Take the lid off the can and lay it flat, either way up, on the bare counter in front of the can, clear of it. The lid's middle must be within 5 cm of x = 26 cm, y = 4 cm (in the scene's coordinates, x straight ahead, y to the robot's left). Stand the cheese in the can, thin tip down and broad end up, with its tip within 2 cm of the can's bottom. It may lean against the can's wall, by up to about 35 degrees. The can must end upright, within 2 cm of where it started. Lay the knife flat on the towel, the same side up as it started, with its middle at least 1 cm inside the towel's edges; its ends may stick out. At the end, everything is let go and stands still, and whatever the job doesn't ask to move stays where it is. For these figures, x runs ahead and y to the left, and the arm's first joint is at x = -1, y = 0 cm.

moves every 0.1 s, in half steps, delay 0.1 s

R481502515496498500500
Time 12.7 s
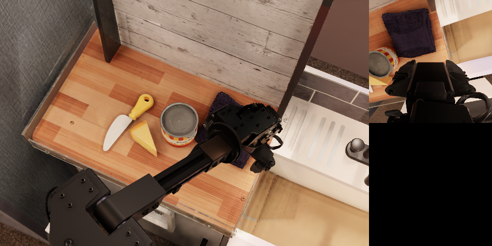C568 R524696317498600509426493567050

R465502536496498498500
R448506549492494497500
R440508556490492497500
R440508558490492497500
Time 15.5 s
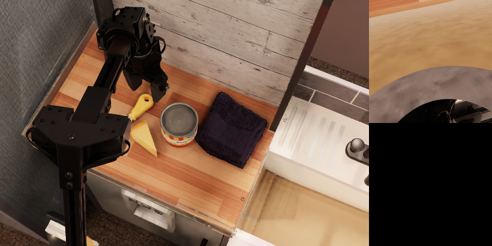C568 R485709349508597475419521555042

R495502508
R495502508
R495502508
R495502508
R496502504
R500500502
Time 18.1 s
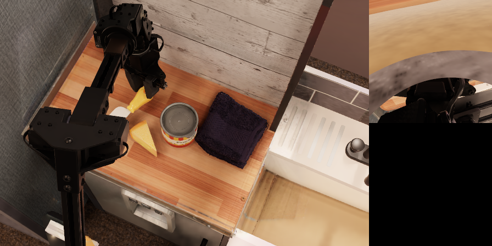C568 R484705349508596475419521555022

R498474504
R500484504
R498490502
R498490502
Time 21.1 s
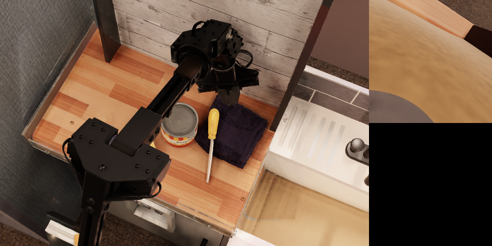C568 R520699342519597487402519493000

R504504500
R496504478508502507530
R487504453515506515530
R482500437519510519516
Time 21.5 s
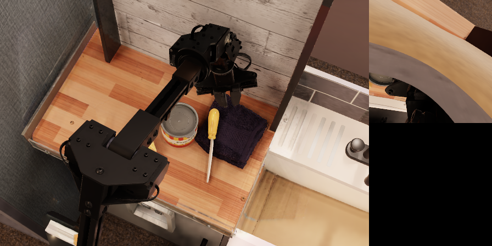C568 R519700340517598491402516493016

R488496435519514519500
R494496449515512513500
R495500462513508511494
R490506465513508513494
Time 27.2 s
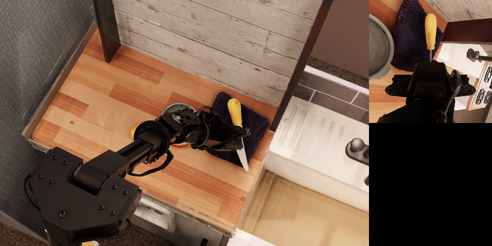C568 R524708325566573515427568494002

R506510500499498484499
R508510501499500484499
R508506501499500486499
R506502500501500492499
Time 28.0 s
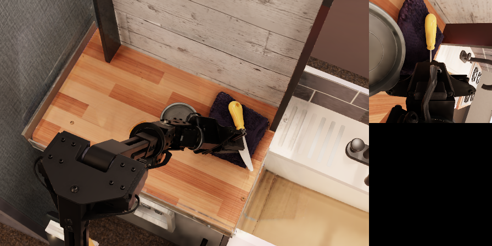C568 R525711326575564516436577490002

R504494500
R502496500
hold
hold
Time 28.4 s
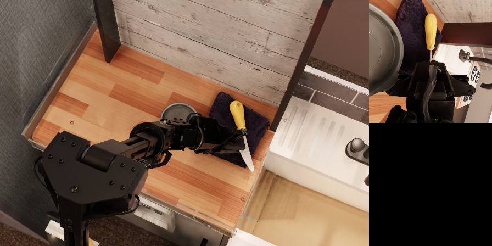C568 R526710326576563516437577491002

R502498500500500500514
R500500500500500500514
R500500500500500500511
hold
hold
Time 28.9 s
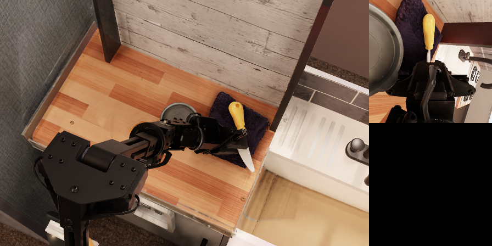C568 R526710326576563516437577491013

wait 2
R488486497
R476472494
R474468500499502512500
R478474504498504522500
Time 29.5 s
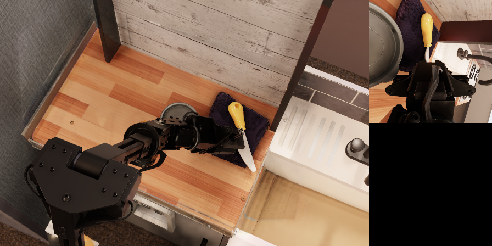C568 R523708324575565514436576491014

R483476511500506530500
R487474517501506536500
R491472517505510536505
R493472514504512534505
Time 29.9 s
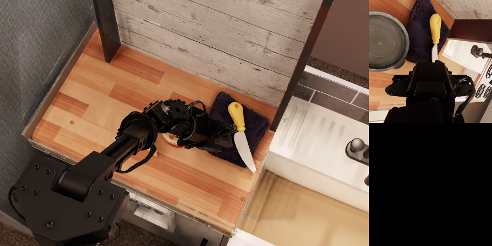C568 R517705325558581507419558490014

R495472512502512534505
R495472510502510534500
R502482506503506518500
R508490505
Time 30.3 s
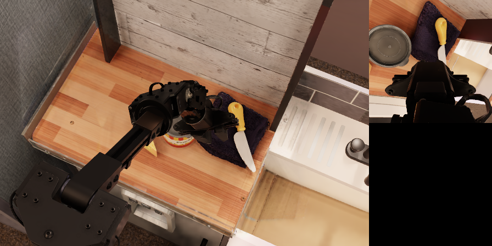C568 R515701326537593502407537496018

R506494504
R504496504
R504496502
R504496502
R502498502
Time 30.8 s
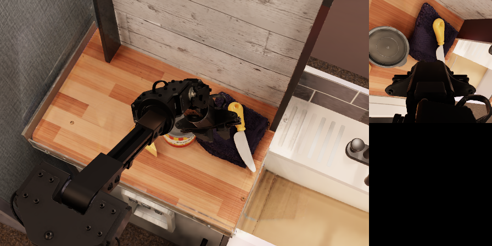C568 R515700326536593503407536497018

hold
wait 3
R512508503499498512496
R520516503496494526500
R530524500494496532491
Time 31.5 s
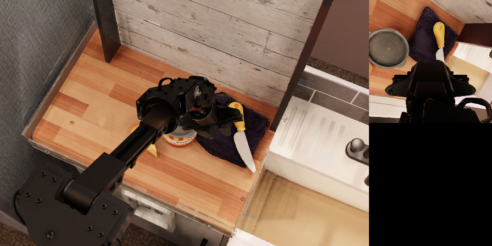C568 R516700328530595505405530494017

R530528498492498532493
R526528498492498532493
R522526498492496533500
R516534495495498520500
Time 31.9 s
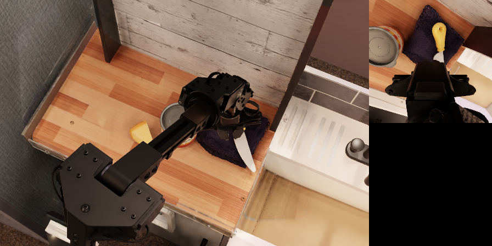C568 R521704328507600500401507489006

R512544495498502506500
R502538498
R498528498
R498522500
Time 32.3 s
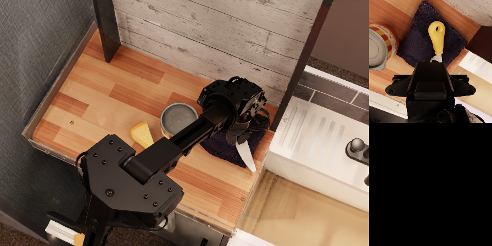C568 R523710328501600499401501489004

R498524500
R498504500
R496480502
R482462503498506500506
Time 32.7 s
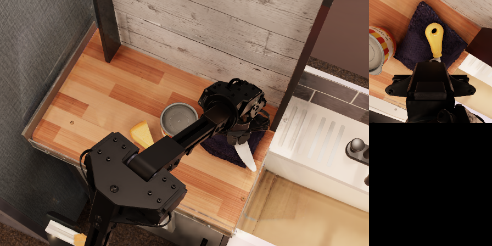C568 R523711328501600499401501489004

R469454508500512498506
R467458510500512498508
R467466508500508500505
R478484504
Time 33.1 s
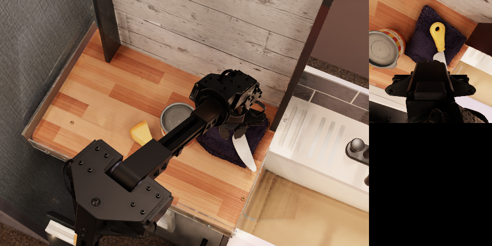C568 R520703329501600499400501497009

R490494501
R492502499
R492504499
R492504499
R492504499
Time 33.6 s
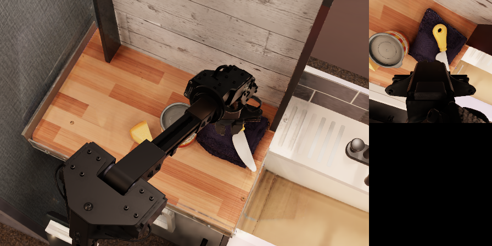C568 R519701329502600500400502498010

R494504498
R496502498
hold
hold
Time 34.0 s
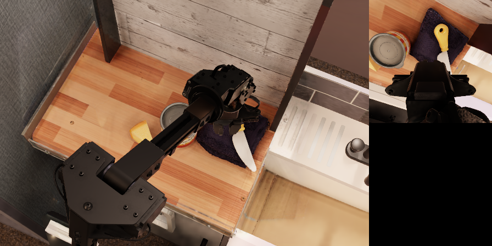C568 R518701329501600499400501498010

hold
R481492507500504498514
R467486512498508498514
R463482515500504498508
R471486512500502498500
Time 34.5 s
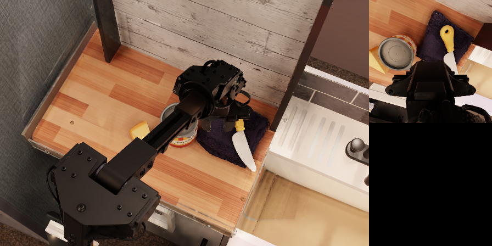C568 R514700331501600499400501503022

R479496509500502496500
R483504507
R487506507500500498500
R492506505
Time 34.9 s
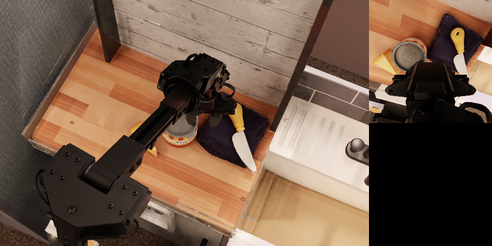C568 R508700332501600498400501506022

R494508506502502496500
R493508508
R493508508
R498504506
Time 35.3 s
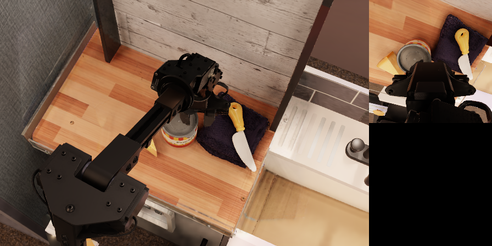C568 R506701333501600498400501508022

R502502504
R506500502
R506500502
R506502502
R506502502
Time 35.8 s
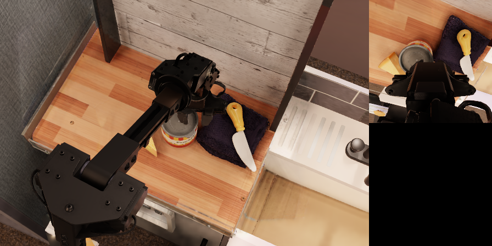C568 R506701333501600499400501507022

hold
hold
hold
R504512500500502498505
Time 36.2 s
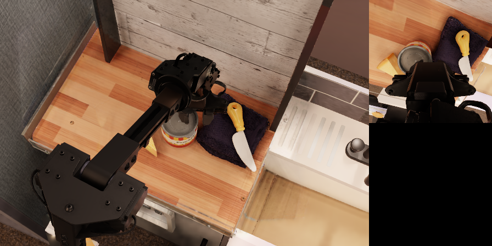C568 R506701334502600499400502507022

R504524500500500498505
R504532496498500500506
R504534496
R504520496498500502474
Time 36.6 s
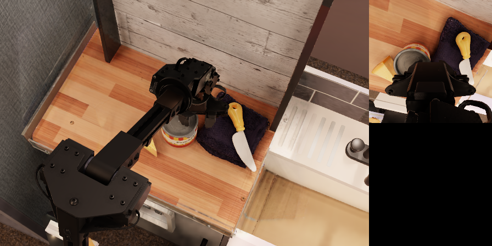C568 R507705334504600500400504507027

R502508498500500502473
R502508498500500502485
R500508496498502502494
R500508496498502502494
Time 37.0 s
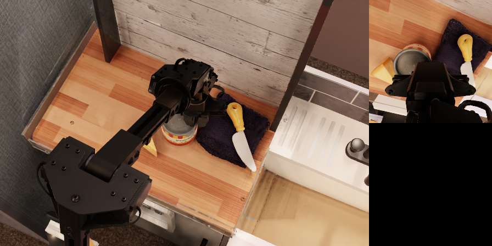C568 R506706334504600500400504506007

R500508498498500502494
R502486500
R504468502
R504460502
R507456509
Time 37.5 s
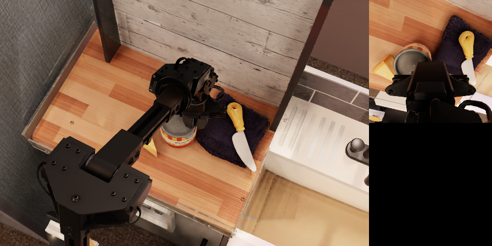C568 R506705333502600497400503506007

R505466508
R504478506
R502484502
R502484502
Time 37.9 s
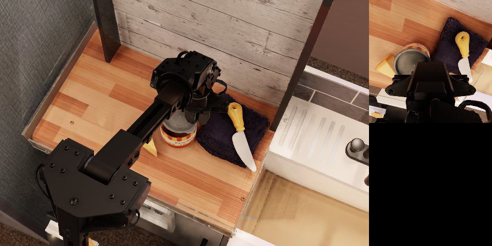C568 R507702334502600497400503507007

R502484504
R500484504
R502490502
R502494502
R502496502
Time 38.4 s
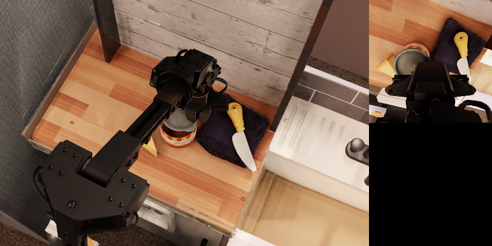C568 R507701334503600498400503507007

hold
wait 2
R481502485500506500494
R460502471500512500494
R445504462502516500494
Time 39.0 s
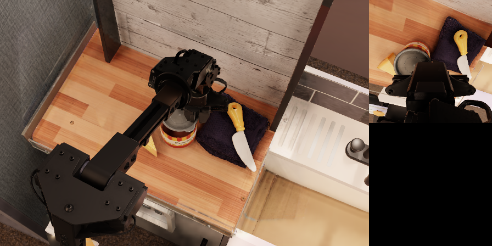C568 R506700332503600498401503510007

R439508460502516498494
R440508464500512500494
R448512468500508500494
R456516473502510498494
